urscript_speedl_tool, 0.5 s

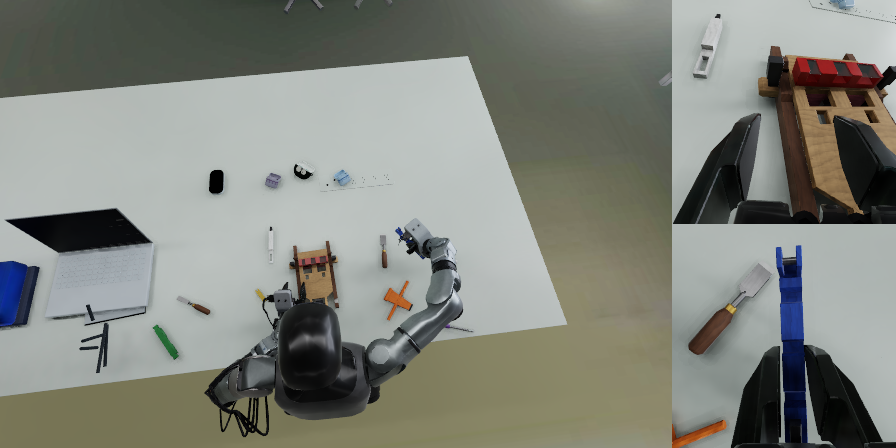R 240 998 338, -30 86 40, 79 -1 62, 15. L -130 1024 208, 11 37 92, 98 -19 -4, 48. Camera 1083, 0 93 38, 100 0 0

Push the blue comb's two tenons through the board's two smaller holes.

speedl(in_tool([0.051, -0.110, 0.010, 0.19, 0.01, -0.33]), a=5) # right
rq_move(255) # right
speedl(in_tool([-0.020, 0.020, -0.045, -0.32, 0.17, -0.08]), a=5) # left
rq_move(100) # left
